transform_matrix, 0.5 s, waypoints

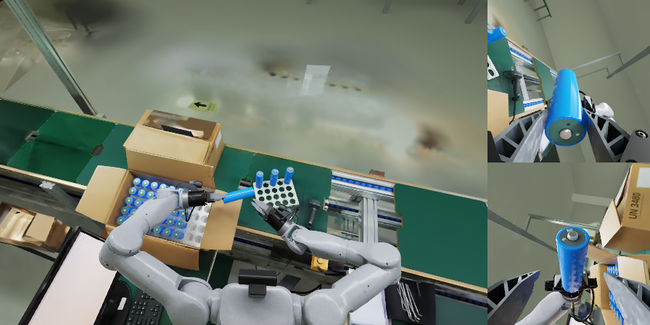R 409 18 334, 55 81 21, 24 8 -97, 68. L 416 142 345, 15 -99 -6, -32 -10 94, 39. Camera -82 30 1354, 56 4 -83, 6 -100 0
right matrix: 0.801 0.244 0.547 0.409 -0.579 0.081 0.811 0.018 0.154 -0.966 0.206 0.334; gripper: 0.068
left matrix: 0.934 -0.324 0.148 0.416 0.121 -0.102 -0.987 0.142 0.335 0.940 -0.056 0.345; gripper: 0.039

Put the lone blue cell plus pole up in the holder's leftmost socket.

right matrix: 0.810 0.246 0.533 0.433 -0.563 0.070 0.823 0.045 0.166 -0.967 0.195 0.342; gripper: 0.055
left matrix: 0.933 -0.328 0.149 0.417 0.122 -0.102 -0.987 0.142 0.339 0.939 -0.055 0.346; gripper: 0.000
